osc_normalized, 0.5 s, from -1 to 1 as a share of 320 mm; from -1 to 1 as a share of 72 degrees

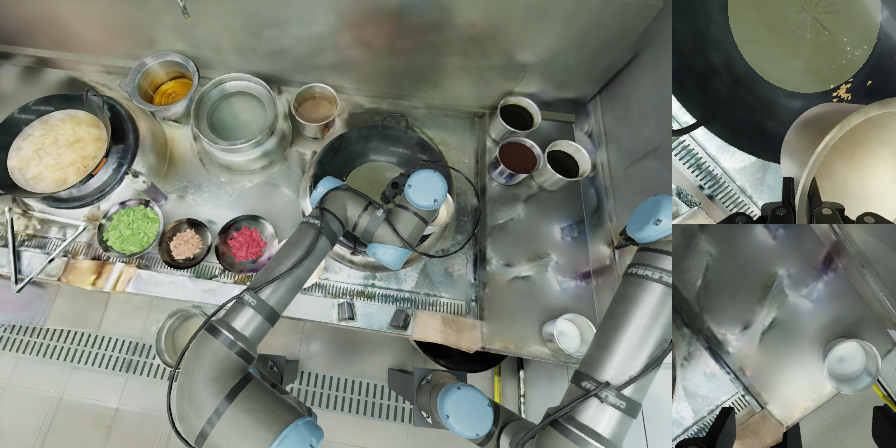R 345 -590 482, 1 -3 -100, -65 -76 1, 88. L 449 -144 347, 19 -15 -97, 74 -62 24, 9. Camera 109 45 1207, 34 3 -94, 8 -100 0

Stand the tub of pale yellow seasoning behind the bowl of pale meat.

[0.000, 0.000, 0.000, 0.000, 0.000, 0.000, -1.00, 0.165, 0.631, 0.056, -0.003, -0.010, 0.511, 1.00]
